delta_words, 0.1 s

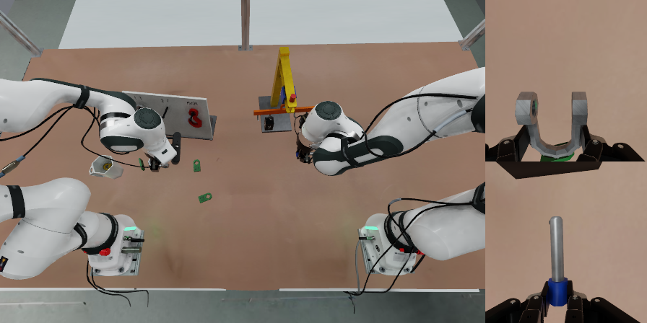R 236 889 368, -1 100 1, 9 1 -100, 22. L -374 881 338, -27 96 -1, 6 1 -100, 60. Camera 935, -1 93 36, 100 1 0

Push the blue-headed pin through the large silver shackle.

R right 7 up 11 near 6 tipnear 1 close 22 L right 0 close 40
